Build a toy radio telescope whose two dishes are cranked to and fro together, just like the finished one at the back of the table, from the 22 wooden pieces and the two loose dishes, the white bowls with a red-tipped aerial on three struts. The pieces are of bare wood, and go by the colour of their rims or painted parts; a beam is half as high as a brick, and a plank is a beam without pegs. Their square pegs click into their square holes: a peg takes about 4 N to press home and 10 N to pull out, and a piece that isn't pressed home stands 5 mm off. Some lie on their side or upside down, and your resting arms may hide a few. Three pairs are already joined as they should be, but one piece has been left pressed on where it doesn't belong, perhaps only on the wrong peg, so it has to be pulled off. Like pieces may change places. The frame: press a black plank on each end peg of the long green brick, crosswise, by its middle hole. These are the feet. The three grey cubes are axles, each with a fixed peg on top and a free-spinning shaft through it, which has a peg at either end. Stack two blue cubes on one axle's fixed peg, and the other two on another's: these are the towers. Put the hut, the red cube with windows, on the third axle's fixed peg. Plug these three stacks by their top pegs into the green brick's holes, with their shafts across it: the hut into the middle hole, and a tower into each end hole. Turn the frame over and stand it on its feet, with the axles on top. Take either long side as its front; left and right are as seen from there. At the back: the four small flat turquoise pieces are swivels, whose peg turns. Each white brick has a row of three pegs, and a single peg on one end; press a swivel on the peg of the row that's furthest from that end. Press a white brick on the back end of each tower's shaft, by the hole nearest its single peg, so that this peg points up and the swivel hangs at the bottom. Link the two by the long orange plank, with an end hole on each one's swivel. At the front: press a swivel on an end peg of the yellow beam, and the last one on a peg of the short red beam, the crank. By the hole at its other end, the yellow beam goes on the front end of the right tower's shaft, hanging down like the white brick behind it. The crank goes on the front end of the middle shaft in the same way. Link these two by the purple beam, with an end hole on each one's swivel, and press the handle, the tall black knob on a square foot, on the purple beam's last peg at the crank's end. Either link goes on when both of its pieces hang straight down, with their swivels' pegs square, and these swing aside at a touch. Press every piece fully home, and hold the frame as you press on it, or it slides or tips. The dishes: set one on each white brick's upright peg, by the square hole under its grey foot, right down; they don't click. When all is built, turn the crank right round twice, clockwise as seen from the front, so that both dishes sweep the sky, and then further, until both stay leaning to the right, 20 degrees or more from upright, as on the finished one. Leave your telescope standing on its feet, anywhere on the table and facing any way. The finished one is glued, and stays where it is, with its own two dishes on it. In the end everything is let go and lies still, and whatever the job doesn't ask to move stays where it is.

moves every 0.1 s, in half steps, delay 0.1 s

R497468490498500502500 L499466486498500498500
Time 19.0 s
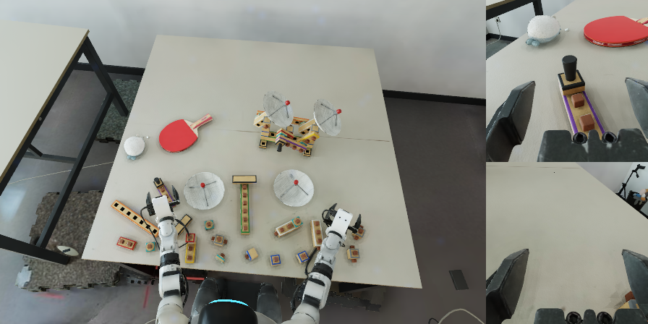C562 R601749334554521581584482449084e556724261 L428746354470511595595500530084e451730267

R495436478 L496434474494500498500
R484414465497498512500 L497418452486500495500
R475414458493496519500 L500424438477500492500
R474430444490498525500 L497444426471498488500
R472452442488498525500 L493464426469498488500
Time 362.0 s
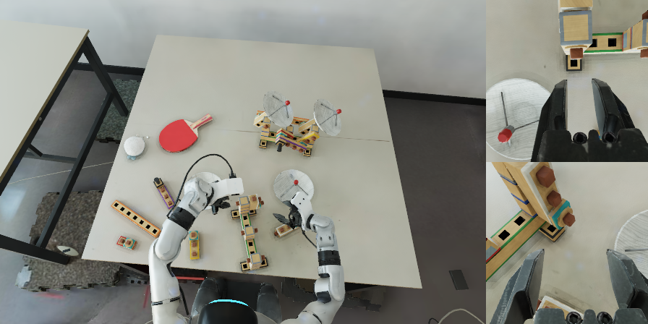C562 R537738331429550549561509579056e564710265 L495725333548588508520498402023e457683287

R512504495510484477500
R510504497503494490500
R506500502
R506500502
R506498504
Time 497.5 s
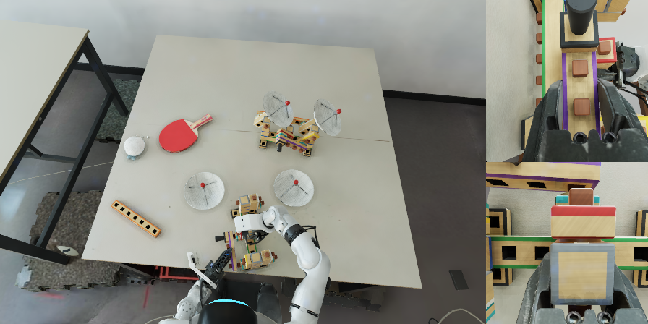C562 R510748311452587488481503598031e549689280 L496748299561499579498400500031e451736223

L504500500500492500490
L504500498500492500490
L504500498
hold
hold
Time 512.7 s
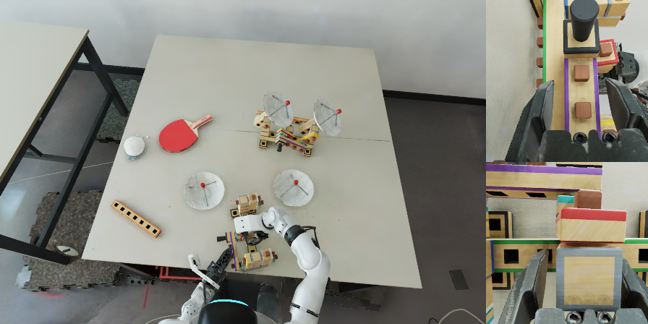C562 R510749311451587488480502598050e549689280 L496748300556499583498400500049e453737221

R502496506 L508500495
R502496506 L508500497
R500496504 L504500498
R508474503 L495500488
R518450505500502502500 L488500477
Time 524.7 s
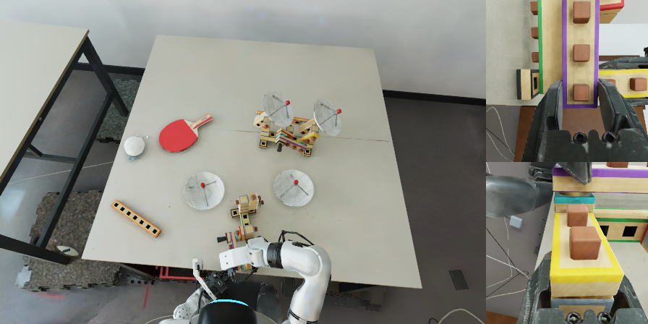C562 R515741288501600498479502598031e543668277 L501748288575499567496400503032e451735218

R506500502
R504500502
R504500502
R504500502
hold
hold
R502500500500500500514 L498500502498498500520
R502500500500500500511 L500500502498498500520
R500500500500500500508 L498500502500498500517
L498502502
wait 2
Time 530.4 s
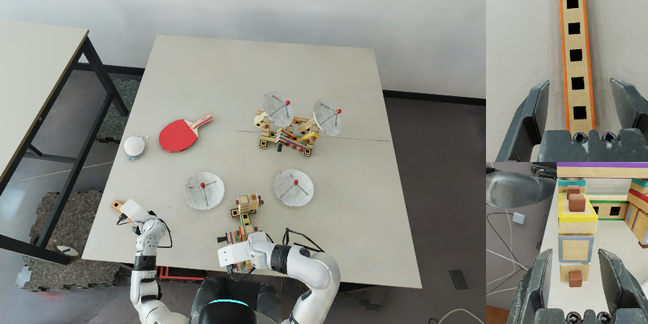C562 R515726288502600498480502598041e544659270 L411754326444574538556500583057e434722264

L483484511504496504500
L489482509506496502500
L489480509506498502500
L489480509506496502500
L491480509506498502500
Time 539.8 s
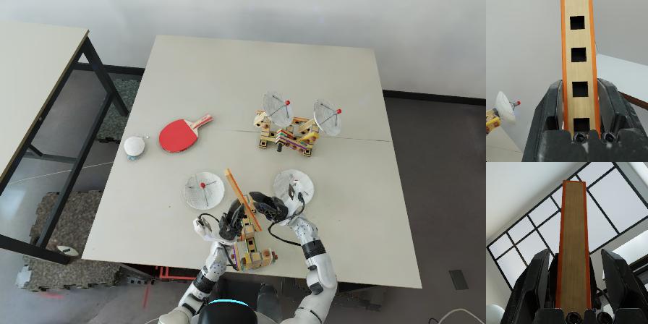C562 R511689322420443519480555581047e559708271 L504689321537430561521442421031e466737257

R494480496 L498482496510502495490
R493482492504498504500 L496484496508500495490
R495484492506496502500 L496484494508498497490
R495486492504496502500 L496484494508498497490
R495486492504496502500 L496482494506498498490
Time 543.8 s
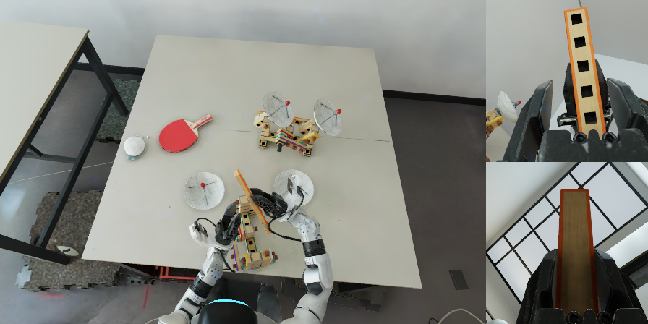C562 R511684324419447524482563576031e558709271 L500694317540429558523446419050e462738253

R564528496476508502490e518528469 L511524487499516542500
R562532498478508499490 L512520495497514540507
R560534500478510497490 L510518497495514540507
R556540500476510500490 L506518500495514540500
R554542500474510502490 L506518500495514540500
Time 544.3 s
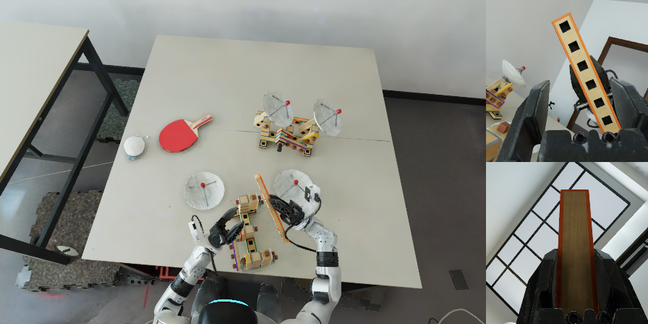C562 R525692323421453539487576564031e563713264 L503700314568448552530455416057e448735254

R550546501474510502490e503518480 L504518500495512540500
R548548503476510500490e499520484 L502518500497512542500
R544554503476510498490 L502518500497512542500
R542558503474510496490 L502520502497512540500
R536564502474510498490 L500518502495510540500
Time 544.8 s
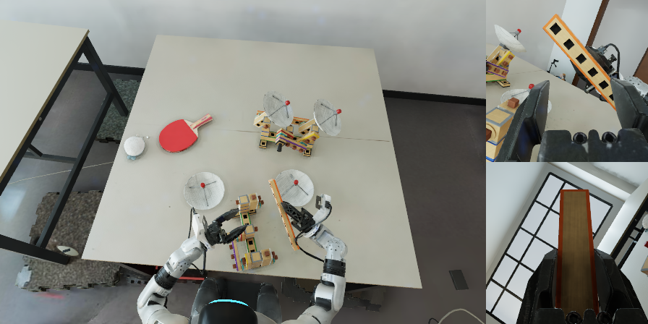C562 R534702324424462553491587549031e565716260 L505704314586475544534465413057e438727260

R532566502474510498490 L498520504495510542500
R528570502474510498490e493518488 L500520502495510542500
R524574502474510498490e489520491 L500522502495510542500
R520578503472510498490 L498524504495510542500
R520578503472512498490 L496524504495510542500
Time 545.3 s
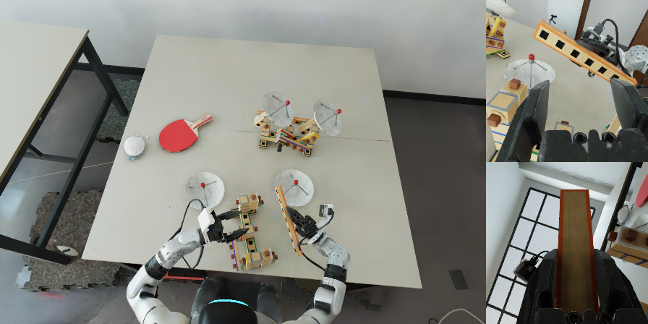C562 R540716324428474564494594532031e564719257 L507708313594505534534475409057e433717267

R510582503472510498490 L496524504495510542500
R508584501474510498490 L496524504495510542500
R504586502474510498490 L496524506495508542500
R500588500474510498490 L494524506495508542500
R494586502476508498490 L494524506495508544500
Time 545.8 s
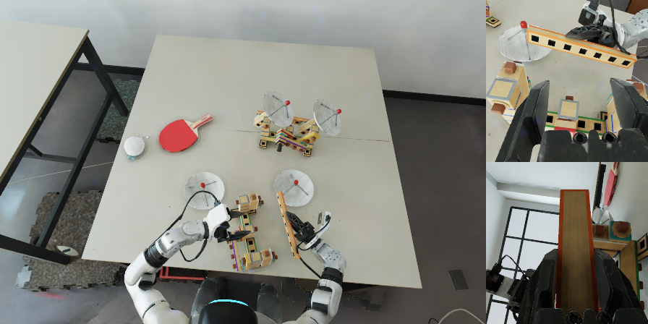C562 R542732325433487573496599514031e562722257 L509713312590537524531485406057e435706275

R492588501476508496490 L494524506495508544500
R484572499482506497490 L495522508495508544500
R480556495486504497490 L495522508495508542500
R486532495492502497490 L493522509497506542500
R494520494494500496490 L495520508497506542500
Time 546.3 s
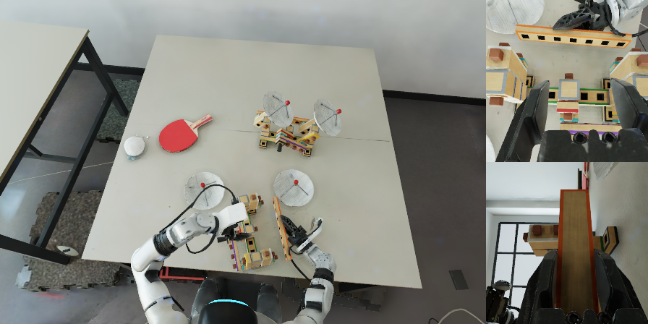C562 R539746326437498578498600501031e558724258 L510718311574566513524492403057e442695283

R498504498 L495522510497506542500
R498502498 L495522512497506542500
L495526514498502530500
R498502498 L497526516501498516500
R498504496 L499522514500496506500
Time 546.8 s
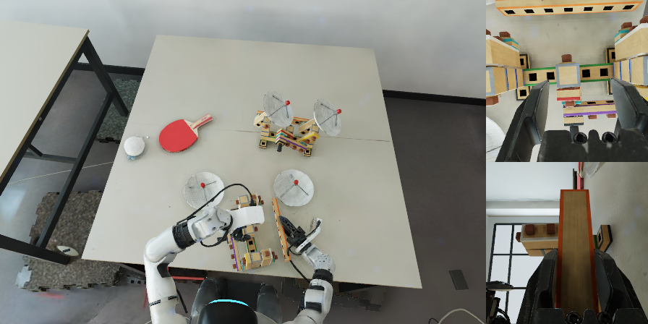C562 R539747325437499578499600500031e558725257 L510724310552585506517496401057e452687287

R498504496 L505512514502498502500
R498504498 L505506514
L505502512502498500500
R496500500 L503496512
R496500498 L503492512
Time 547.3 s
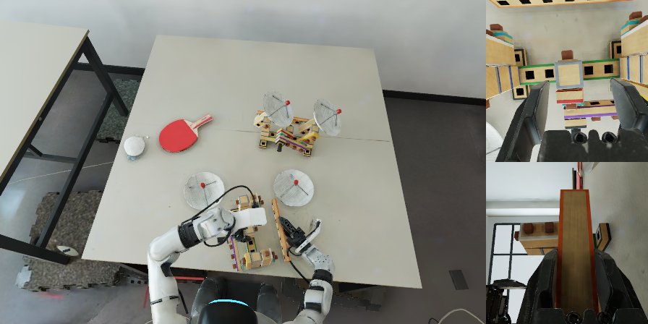C562 R538748325437500578499600499031e558725257 L511729311548588504516496401057e454689287

R494498498 L503486512504496496500
R494498500 L505486512504496496500
R494498500 L505486510504496496500
R494498500 L503486512504496496500
L503486510504496496500
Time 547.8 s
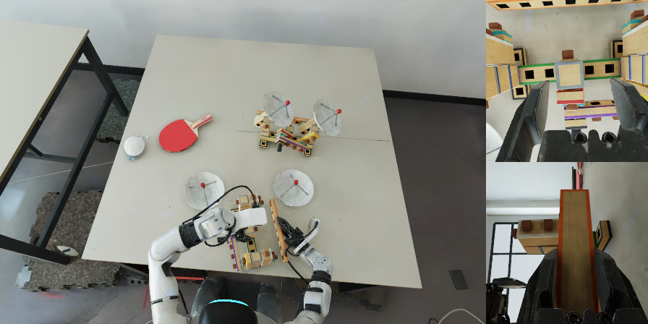C562 R537748325437500578499600499031e557726256 L511729311548588505516496401057e454689287

L500490506
L500494504
hold
hold
hold
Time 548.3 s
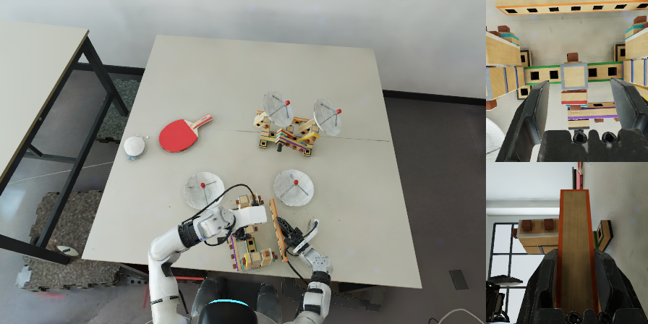C562 R536748325437500578499600500031e557727255 L511728312549587507518498402057e454689287

L504518502
L508534505
L508538505
L506536506
L506532504502498502500
L506530502
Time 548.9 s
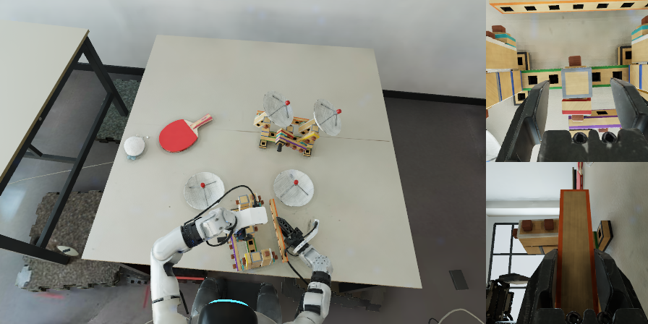C562 R536748325437500578499600500031e557727255 L512733313549587507518498402057e455692287

L504524502
L504516502
L504518500
L504522500
L504524500
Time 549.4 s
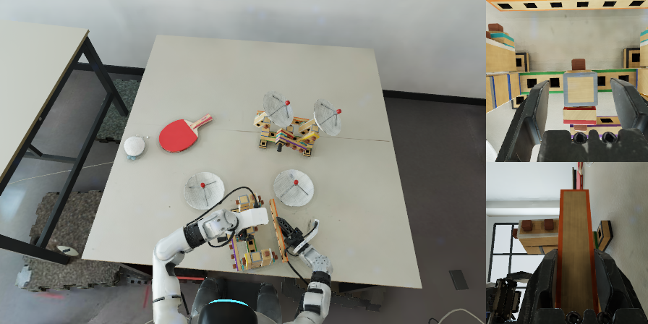C562 R536748325437500578499600500031e557727255 L513737314549587508520498402057e456694287

L504520502500500504500
L502514500500500504460
L500510498500500502460
L498506498500502502460
L498506498500502502469
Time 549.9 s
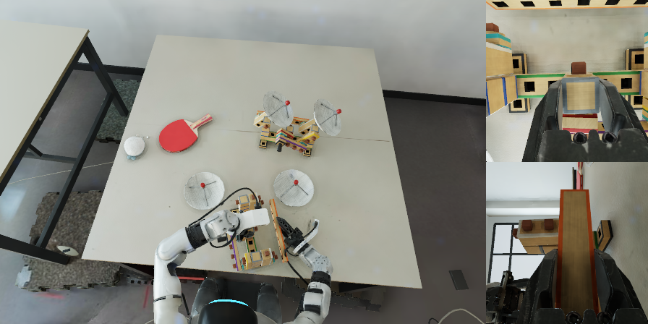C562 R536748325437500578499600500031e557727255 L514739314548587508520498402031e457695288

L498506498500500502469
L498506500500500502469
L498506500
L498506500
L498506498
L498504498
L498504500
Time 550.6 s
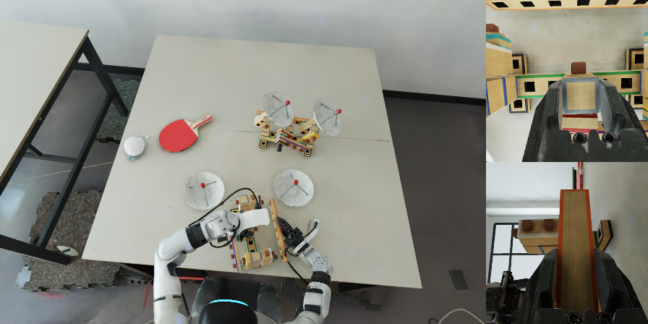C562 R536748325437500578499600500031e557726256 L514739314548587508519498402031e457695288

L498506500
L498506500
L498504498
L498504498
L498504500
L498504500
L498504500
L498504498
R497500508502494502490 L498504498
R493500515504490504490 L498504500
R495510514502488500490 L498504500
R500516504500492498490 L498504500
R499524492494496496490 L500504498
R497520488496496496490 L498504498
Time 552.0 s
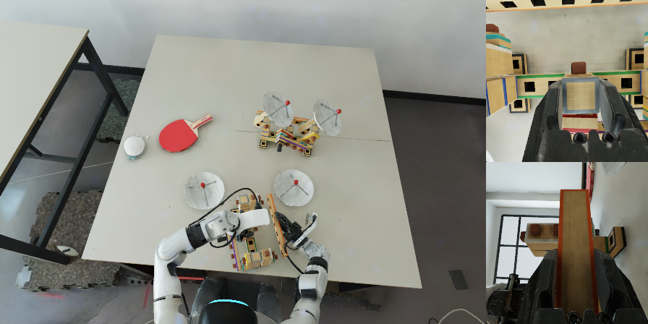C562 R535746328433494574496600504031e554719267 L514739314548587508519499402031e457695288

R490508495 L498504500
R488502497 L498504500
R488502497 L498504500
R488500497 L500504498
R492498499 L498504498
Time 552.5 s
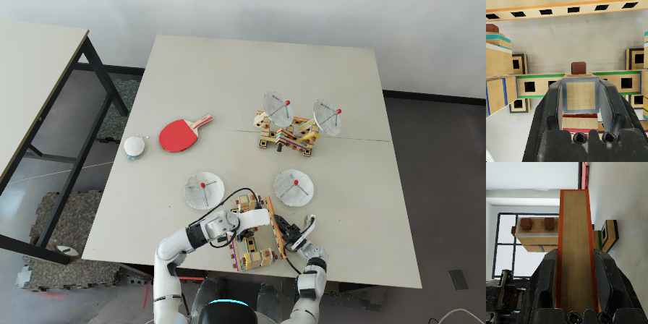C562 R533748327432496573497600502031e554720267 L514739314548587508519499402031e457695288

R492484505e500500500 L498504498
R499486508e495486516 L498504500
Re493486520 L498504500
Re489488521 L498504500
Re489490519 L498504498
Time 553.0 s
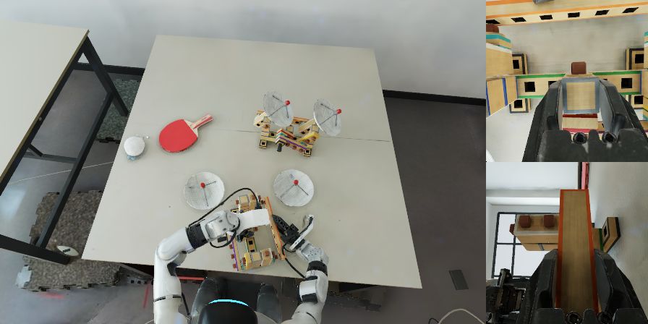C562 R532748327432496573497600503031e555722264 L514739314548587508519499402031e457695288

Re489490517 L498504498
Re489492517 L498504498
Re487494517 L498504500
Re487494515 L498504500
Re487494515 L498504500
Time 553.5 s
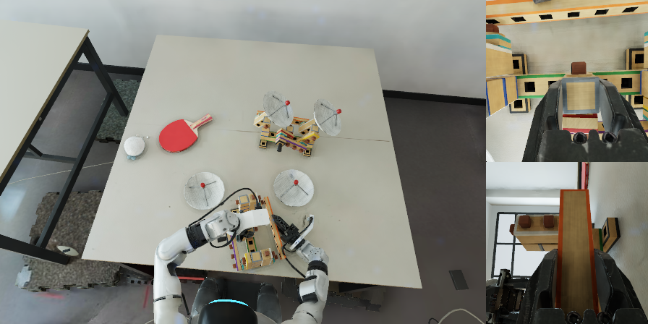C562 R532748327432496573497600503031e555721264 L514739314548587508519499402031e457695288

Re487494515 L498504498
Re487494515 L498504498
Re487496515 L498504498
Re487496515 L498504500
Re487496515 L498504500
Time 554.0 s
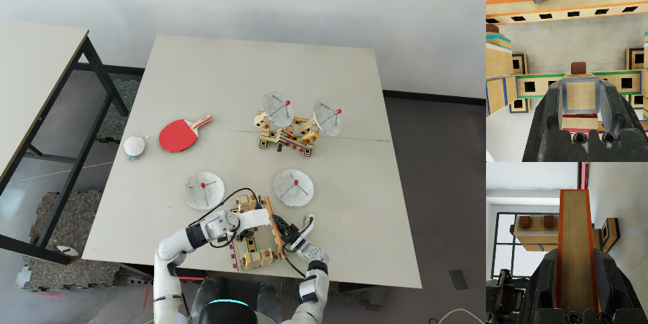C562 R532748327432496573497600503031e556721264 L514739314548587508519499402031e457695288

L498504500
R498500500 L498504498
L500504498
R496500500 L500504498
R496500498 L498504500
R496500498 L498504498
R496498500 L500504498
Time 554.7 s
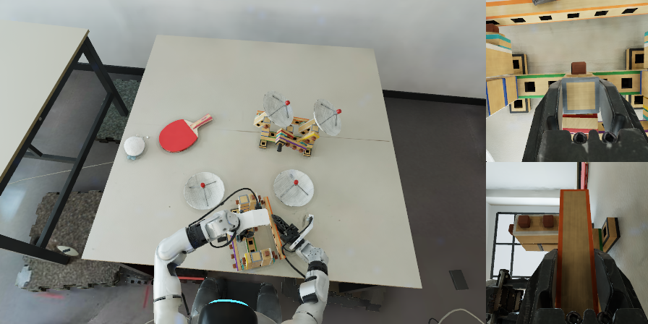C562 R532748327432496573497600502031e556722263 L514739314548587508519499402031e457695288

L498504498
L498504500
L498504500
L498504500
L500504498
L500504498
L500504498
L498504498
L498504498
L498504498
L498504500
L498504500
R498502498 L498504500
R496502498500502500490 L500504498
R496500498 L500504498
